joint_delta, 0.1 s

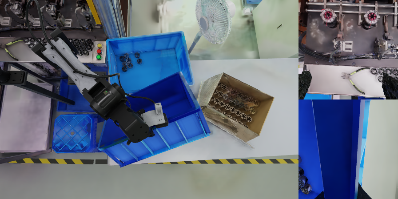R joints -134 102 106 -56 -8 -60, -307 -572 276, -33 -54 -78, -86 -16 48, 14. L joints 13 77 99 -84 5 11, 276 272 320, 48 1 -88, 1 -100 -1, 94. Camera -298 -542 851, 20 -4 -98, -1 -100 4

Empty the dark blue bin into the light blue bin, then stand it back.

R498491502525503501486
